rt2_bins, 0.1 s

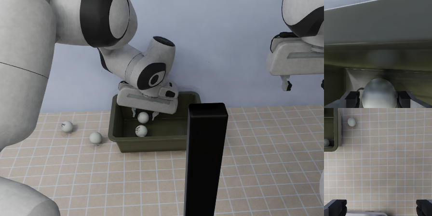R 323 -296 326, -3 0 -100, 1 -100 0, 78. L 585 82 43, -1 25 -97, 0 -97 -25, 43. Camera -244 59 706, 79 -4 -61, -5 -100 0

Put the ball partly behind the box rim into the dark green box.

0 128 128 128 128 128 128 0 128 128 133 128 128 128 88
